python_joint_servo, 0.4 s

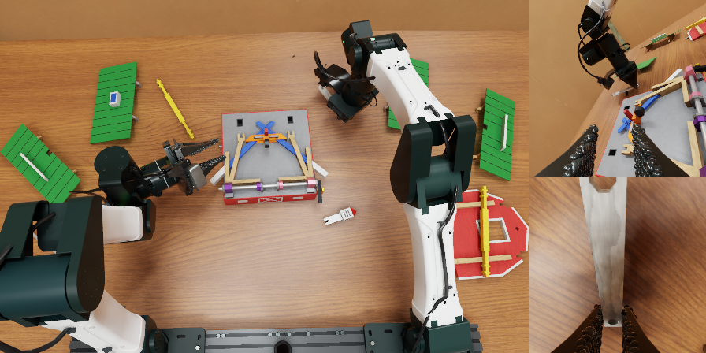R joints 9 149 132 -68 -3 -33, 510 -167 25, 6 6 -100, 66 -75 0, 13. L joints 4 108 30 70 68 44, 356 123 160, 44 -90 -4, -72 -32 -61, 28. Camera 67 33 789, 35 0 -94, -2 -100 0
right.servo_j([0.158, 2.600, 2.296, -1.183, -0.061, -0.569])
right.gripper.move(0.013)
left.servo_j([0.076, 1.876, 0.522, 1.220, 1.186, 0.775])
left.gripper.move(0.028)

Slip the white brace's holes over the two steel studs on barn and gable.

right.servo_j([0.185, 2.417, 2.208, -1.237, -0.322, -0.583])
right.gripper.move(0.000)
